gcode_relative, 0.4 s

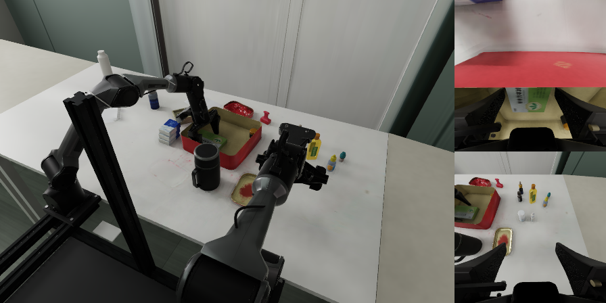R 228 -296 195, 64 0 -76, 0 -100 0, 97. L 437 69 22, -2 -25 -97, 100 -9 1, 99. Camera -285 -358 703, 67 32 -67, 43 -90 0

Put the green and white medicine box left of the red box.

T1 G91 G1 X0.0 Y0.0 Z0.0 A0.0 B0.0 C0.0 S96.4
T2 G91 G1 X-1.0 Y0.1 Z-0.1 A0.2 B0.0 C0.1 S67.8
